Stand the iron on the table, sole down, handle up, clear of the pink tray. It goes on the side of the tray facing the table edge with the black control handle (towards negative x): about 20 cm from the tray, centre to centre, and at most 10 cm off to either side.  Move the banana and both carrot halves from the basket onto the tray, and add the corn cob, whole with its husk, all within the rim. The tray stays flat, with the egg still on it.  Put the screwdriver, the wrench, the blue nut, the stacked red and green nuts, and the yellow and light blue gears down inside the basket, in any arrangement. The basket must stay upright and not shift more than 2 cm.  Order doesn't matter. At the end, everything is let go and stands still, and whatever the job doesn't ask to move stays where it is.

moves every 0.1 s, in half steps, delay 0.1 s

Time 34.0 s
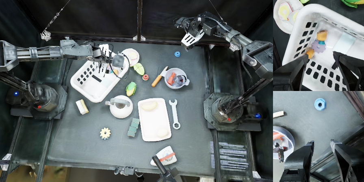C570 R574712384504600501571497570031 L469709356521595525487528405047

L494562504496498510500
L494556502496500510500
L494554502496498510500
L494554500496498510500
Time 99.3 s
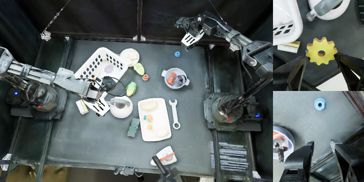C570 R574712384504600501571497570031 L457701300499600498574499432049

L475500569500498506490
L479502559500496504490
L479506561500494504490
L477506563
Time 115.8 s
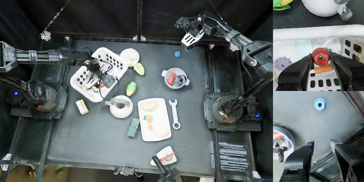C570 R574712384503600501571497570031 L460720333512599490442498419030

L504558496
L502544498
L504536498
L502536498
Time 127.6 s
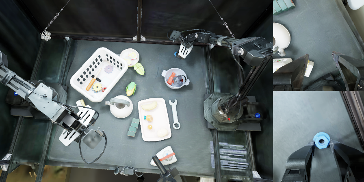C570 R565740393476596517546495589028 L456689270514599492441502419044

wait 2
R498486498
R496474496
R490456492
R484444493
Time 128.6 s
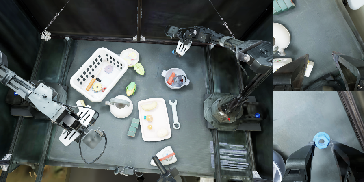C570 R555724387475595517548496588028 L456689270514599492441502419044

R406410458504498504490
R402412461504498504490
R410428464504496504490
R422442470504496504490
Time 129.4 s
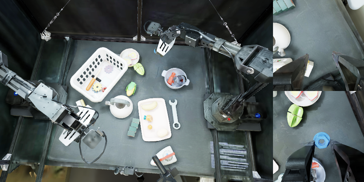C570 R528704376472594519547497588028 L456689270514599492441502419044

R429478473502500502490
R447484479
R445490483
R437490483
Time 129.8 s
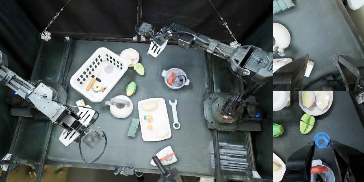C570 R518701371470594519547497588028 L456688270514599492441502419044

R429490477502498502490
R422492470
R421496472504498504490
R431498477
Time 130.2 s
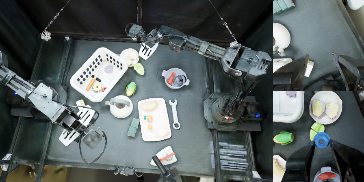C570 R507699367469593520548497588028 L456688270514599492441502419044

R429500475
R427502475
R439504481
R437506479502498504490
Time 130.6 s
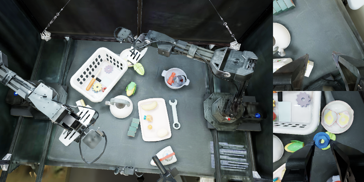C570 R493700362469593520548497588028 L456688270514599492441502419044

R431506479
R445504487
R443506481
R437510481502500504490
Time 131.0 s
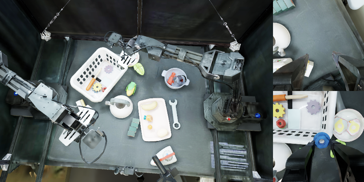C570 R484702359468592520548498588028 L456688270514599492441502419044

R429520481
R425524476
R431534481
R433538483
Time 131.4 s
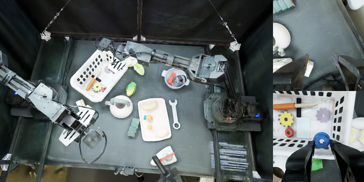C570 R471708354467592520548498588028 L456688270514599492441502419044

R455526490
R462532494
R458540498
R464538498
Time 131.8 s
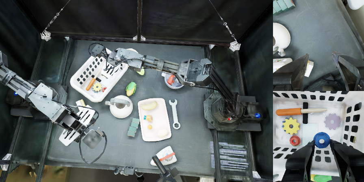C570 R463716353467592520548498588028 L456688270514599492441502419044

R468538498
R472536499
R474536501
R478524503
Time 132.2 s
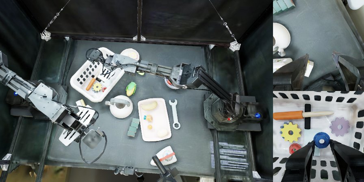C570 R459726352468593520548498588028 L456688270514599492441502419044

R484518503
R486510503504500506490
R490508502504500504490
R494504504
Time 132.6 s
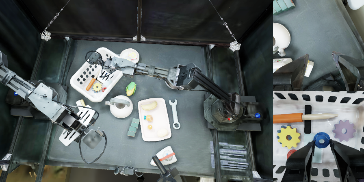C570 R457730352467592520548498588028 L456688270514599492441502419044

R496510502
R496508500
R494506502
R494504502
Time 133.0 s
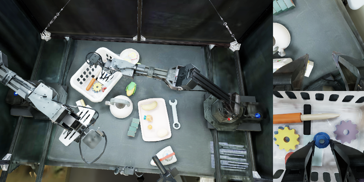C570 R457733352467592521548498588028 L456688270514599492441502419044

R496500502
R494492500
R498492502
R496490502
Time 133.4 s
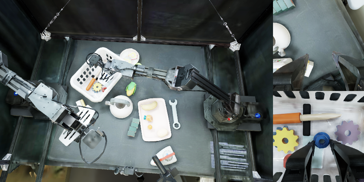C570 R457734352467592521548498588028 L456688270514599492441502419044

R496490500502498502516
R498490502502498502516
R498490502502500502514
R498490500
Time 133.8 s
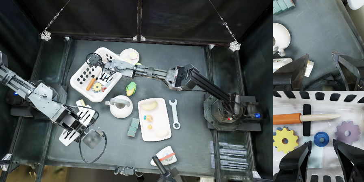C570 R457734352467592521548497588042 L456688270514599492441502419044

R498490498
R498492498
R500492502
R498492500
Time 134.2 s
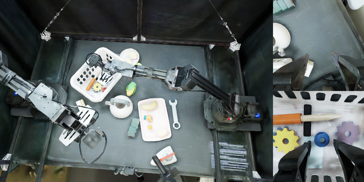C570 R457734352467592521548497588042 L456688270514599492441502419044

R498492500
R500494500
R500492500
R498492500
R500496502
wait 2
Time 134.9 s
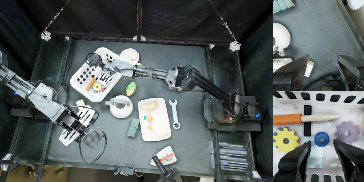C570 R456734352467592521548497588042 L456688270514599492441502419044

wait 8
R504488498
R508474498
R518450497498508502500
R526434495496518502500
R530422495494532502500
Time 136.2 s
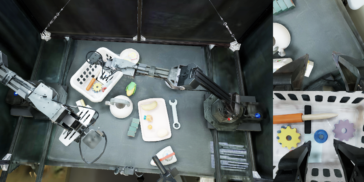C570 R458728352466592522551498586042 L456688270514599492441502419044

R532420492494538500500
R533424488492542500506
R535424488494542502506
R533430488496540502506
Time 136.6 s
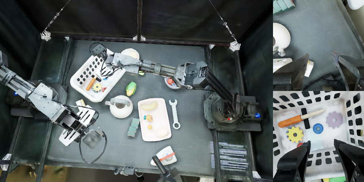C570 R465711351470592526573504569047 L456688270514599492441502419044

R533440484496536502500
R539460476496532500505
R543472470496532500500
R548482466498532502505
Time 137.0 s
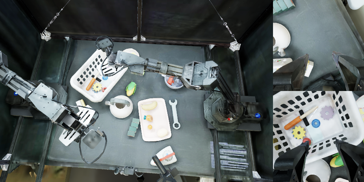C570 R471701347473592529586509550052 L456688270514599492441502419044

R550486462498532502500
R554490457498534502505
R558492455498534502500
R562494453500536504505
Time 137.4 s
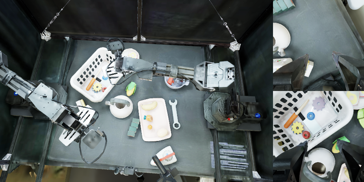C570 R479697341476592532594513532057 L456688270514599492441502419044

R564498451500538504500
R564508453500538504500
R566516451500538504500
R560534457502538504500
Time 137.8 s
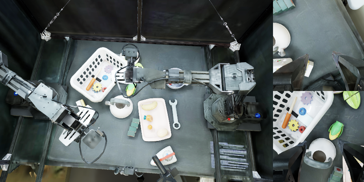C570 R492694330479591536598521505060 L456688270514599492441502419044

R554552461502536502500
R541578478502532502500
R530592493502530502500
R518576503504520498500
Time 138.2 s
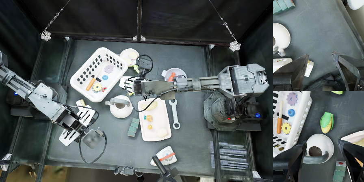C570 R499700325481590539595527485060 L456688270514599492441502419044

R509576512504508494500
R503582520504502490500
R501588524502500490500
R503578526502500490500
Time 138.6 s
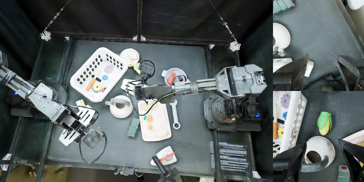C570 R499708325481589540593529480060 L456688270514599492441502419044

R507564524502502490500
R507560524502502490500
R507556524502502490500
R507554524502502490500
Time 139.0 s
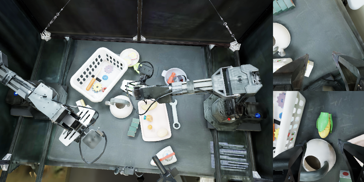C570 R498714327480589540593530480060 L456688270514599492441502419044

R509552522502502490500
R509552522504502490500
R507550520502502490500
R509552520501502488500
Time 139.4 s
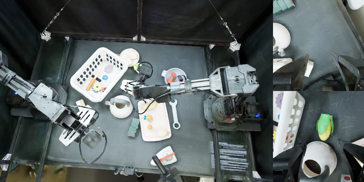C570 R498716328480589540593530480060 L456688270514599492441502419044

R511546519502502490500
R511540516502502490500
R511536516502502490500
R513536513501502488500
